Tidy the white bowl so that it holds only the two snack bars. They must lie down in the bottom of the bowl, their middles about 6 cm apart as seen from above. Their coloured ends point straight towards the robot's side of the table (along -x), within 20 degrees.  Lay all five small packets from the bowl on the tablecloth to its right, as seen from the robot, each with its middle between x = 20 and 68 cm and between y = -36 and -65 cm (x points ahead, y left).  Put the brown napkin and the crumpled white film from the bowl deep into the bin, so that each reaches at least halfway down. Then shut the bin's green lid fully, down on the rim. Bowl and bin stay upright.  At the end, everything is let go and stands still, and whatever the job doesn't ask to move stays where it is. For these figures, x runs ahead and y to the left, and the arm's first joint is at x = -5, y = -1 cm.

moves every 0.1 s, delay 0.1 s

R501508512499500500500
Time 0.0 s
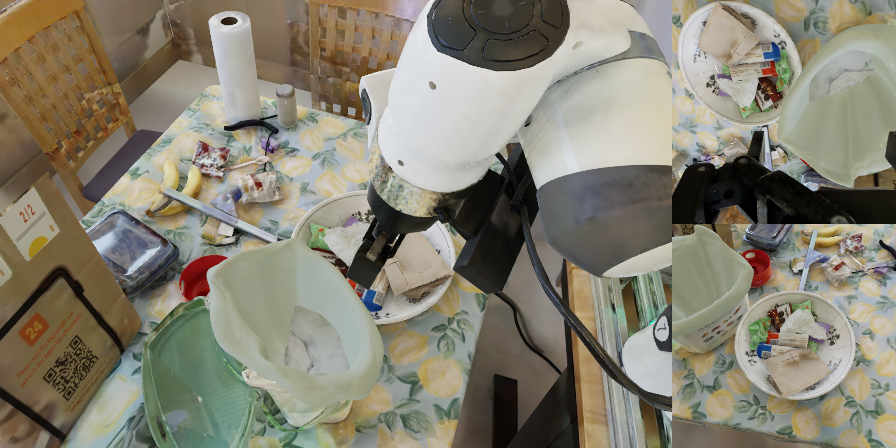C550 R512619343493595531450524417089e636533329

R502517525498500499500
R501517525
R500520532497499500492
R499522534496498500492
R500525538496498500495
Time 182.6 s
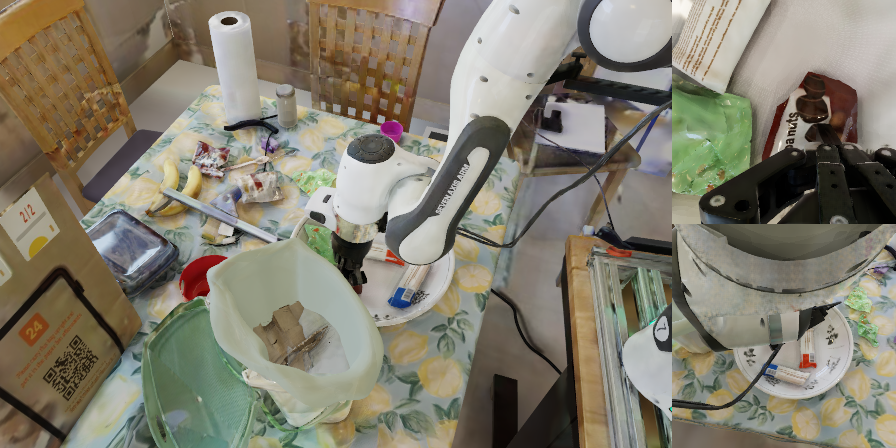C550 R502719396490600500534503406000e579566381

R506503500
R506503500
R506503500
R506503500
R506503500
R506503500
R505503501
R505503501
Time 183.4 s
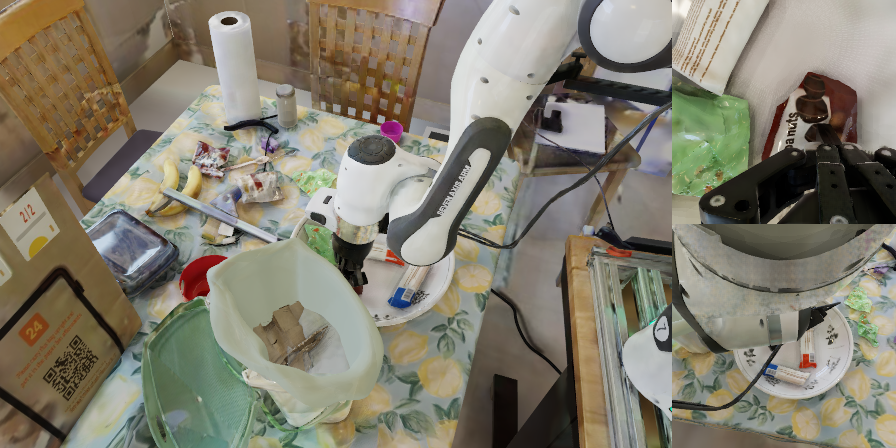C550 R503719395491600500534503406000e579566380

R505503501
R505503501
R505503501
R505503501
R507503499
R509503497
R511503494
R512503493
R511503494
R510503495
R507496497
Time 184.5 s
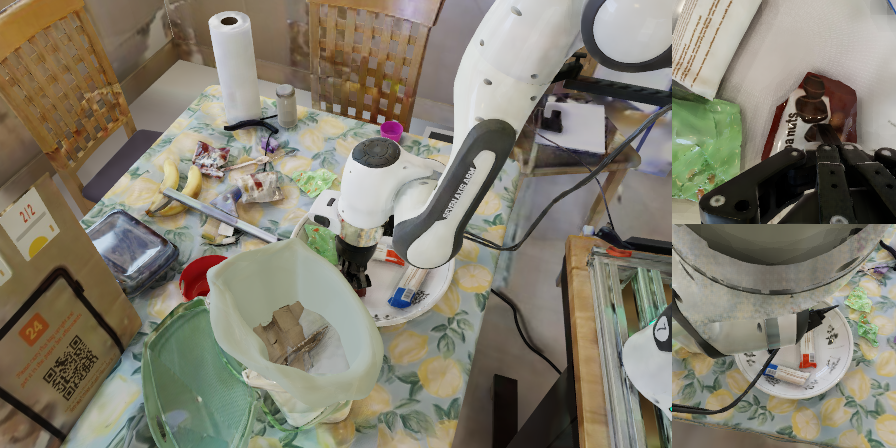C550 R504719394491600500534504406000e579565380

R506489499
R503481499499504499500
R499474500499508499500
R496472501498513499540
R493472502497516500540
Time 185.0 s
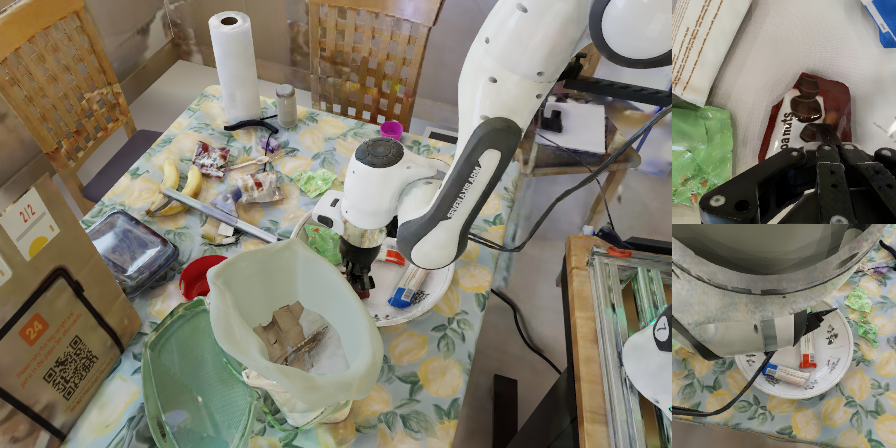C550 R506718392492600500530502405002e580563379

R494476503498512500540
R495482503499508500540
R496486504499504500540
R496487504499503500540
R496488504499502500540
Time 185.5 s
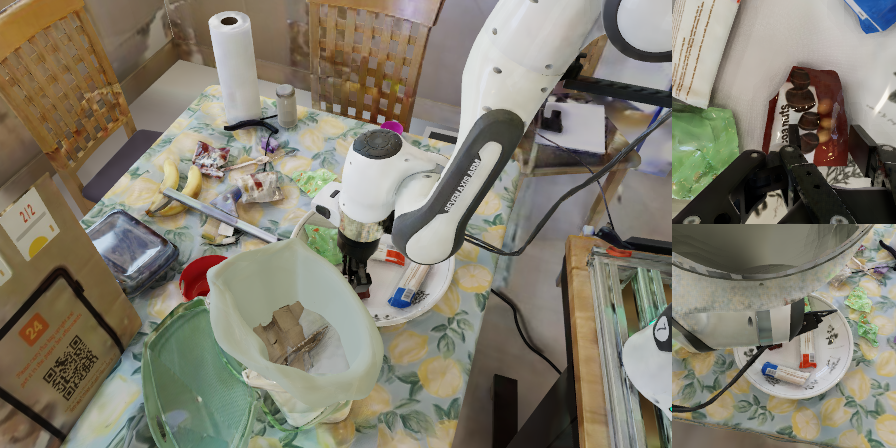C550 R505714392492600499520501402047e582561377

R496488504500502500534
R496489504500501500525
R496491503500501500515
R497495502500500500506
R498499501
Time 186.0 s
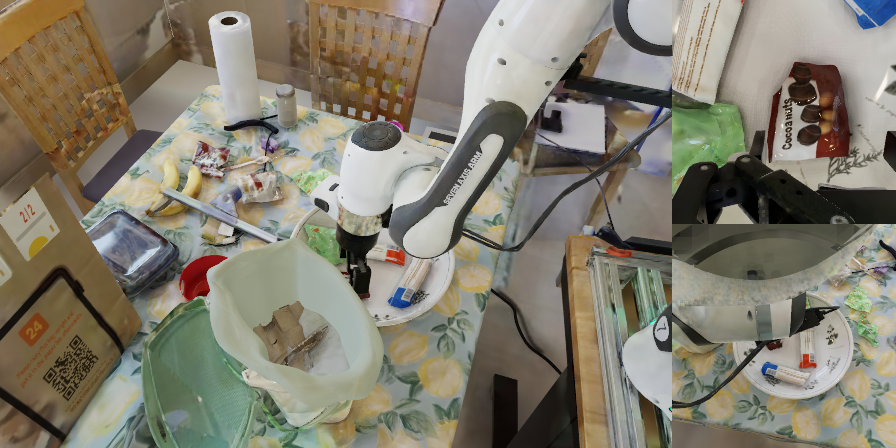C550 R505711393492600499518500402087e583560377

R499502501
R499503500
R499503500
R499503500
R499503500
R499503500
R499503500
R499502500
R499502501
R498501501
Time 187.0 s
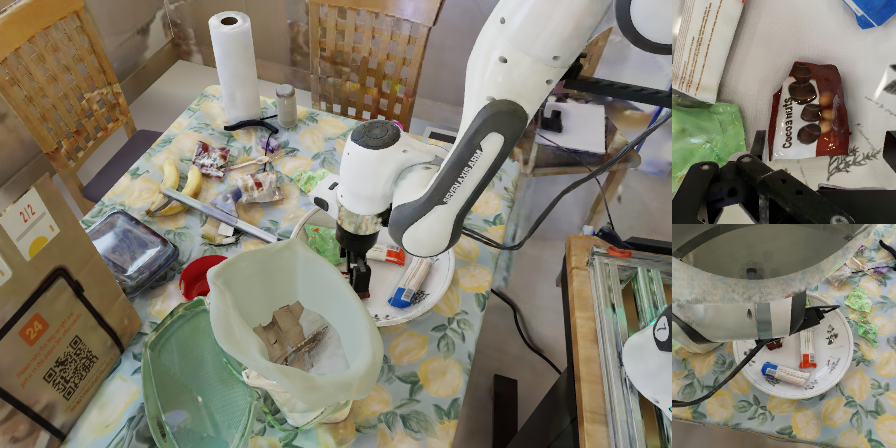C550 R505711393492600499518500402086e583559377

R498501501
hold
hold
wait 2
R497504502498499500500
R494509503496497499500
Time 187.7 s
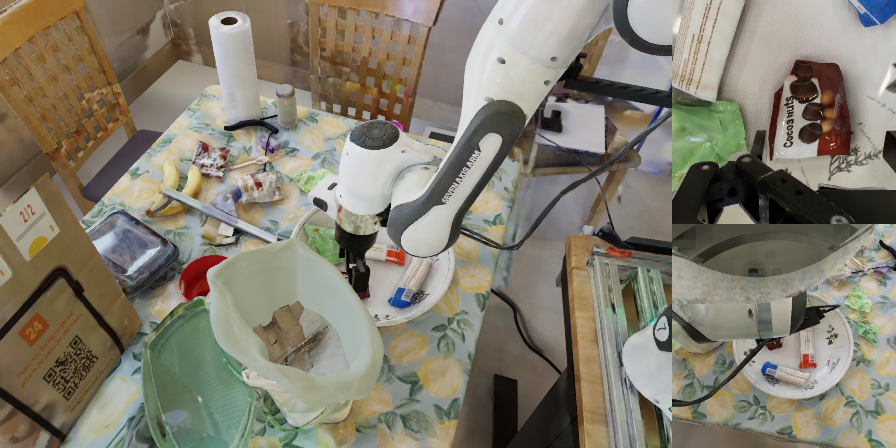C550 R504711393492600499519500402086e583560378

R492513503494496499500
R491516503493496498500
R491517501492496498500
R492517499491495498500
R493517497493497499500
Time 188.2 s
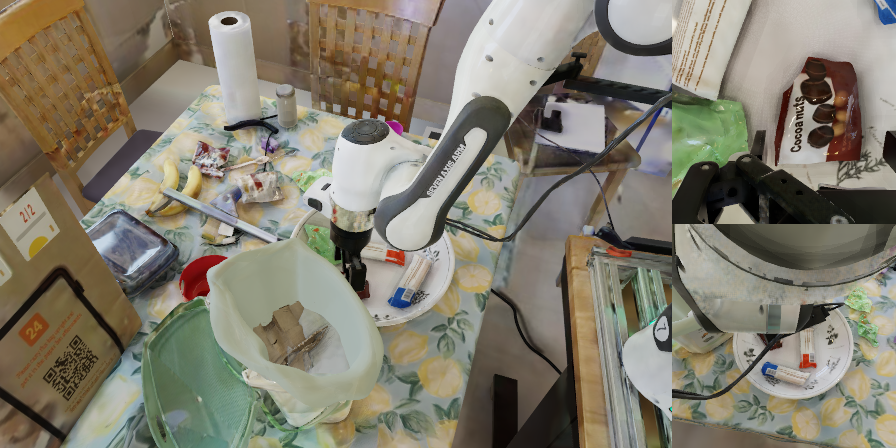C550 R502716395494600492524494403086e582565383

R494515497496498500500
R496514496
R497511495
R497507496
R497506497
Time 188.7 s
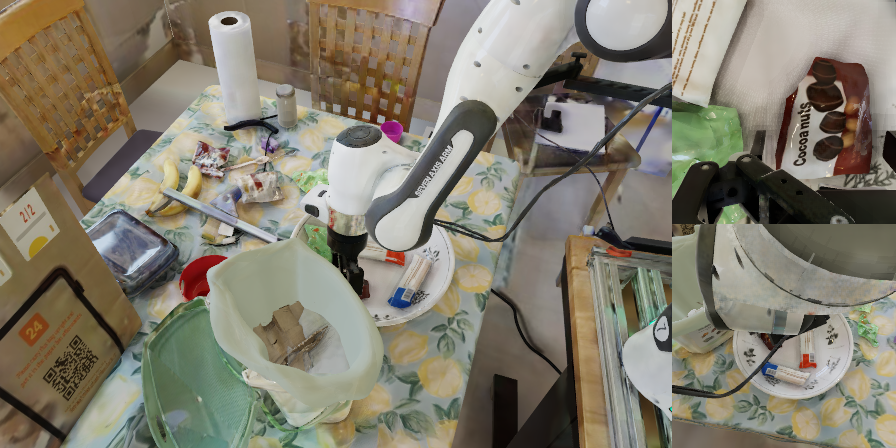C550 R502721394495599487526489404086e581570388

R496507497
R496508497
R496507498
R496505499
R497503500
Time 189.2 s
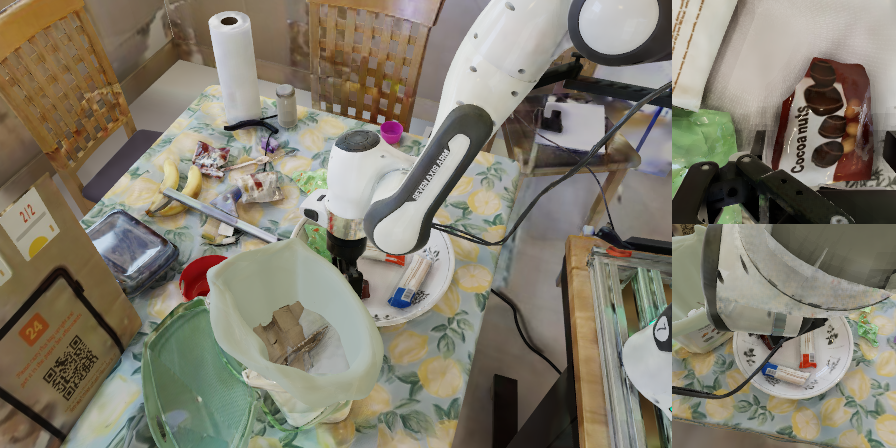C550 R501723393495599486526488404086e581572388

R497502500
R497501500
R498501501
hold
hold
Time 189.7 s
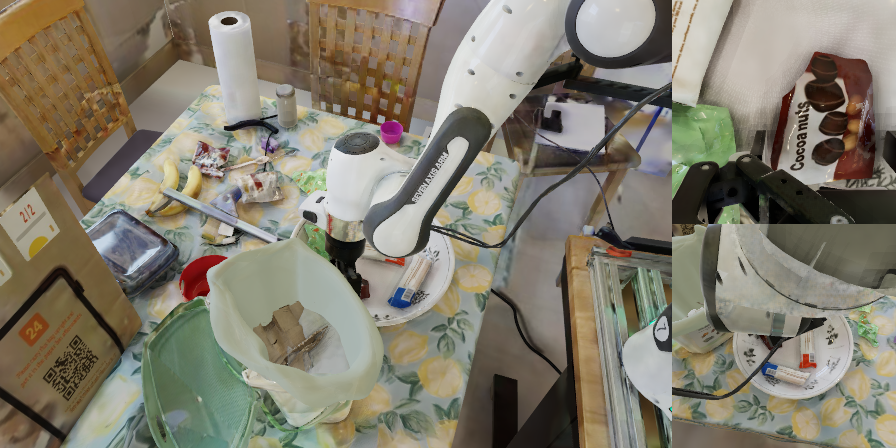C550 R500724393494599487526489404086e580573388

hold
hold
hold
hold
hold
R500499499500501499474
